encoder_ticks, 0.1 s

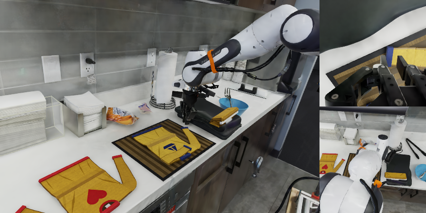R joints -31 32 11 -100 -8 131 -75, 613 -236 47, -3 0 -100, -85 53 2, 22. Camera 181 638 538, 52 -75 -41, -79 -60 11
1697,2415,2176,905,1960,3540,1197,22

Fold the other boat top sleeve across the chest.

1702,2436,2169,897,1967,3581,1240,22
